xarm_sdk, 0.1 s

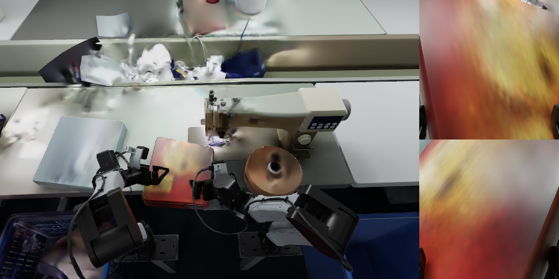R 219 12 62, 66 55 -51, 36 -83 -43, 98. L 262 190 78, 54 -60 -59, -38 -80 47, 98. Camera -147 8 881, 56 -2 -83, -3 -100 1
right.set_servo_cartesian([218.8, 12.3, 61.8, -139.7, -48.3, -8.6])
right.set_gripper_position(850)
left.set_servo_cartesian([262.1, 189.9, 78.1, 141.4, -41.0, 2.3])
left.set_gripper_position(850)

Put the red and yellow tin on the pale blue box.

right.set_servo_cartesian([211.3, 29.0, 103.9, -135.1, -48.7, -7.8])
left.set_servo_cartesian([263.5, 185.0, 124.7, 135.3, -43.9, 3.5])
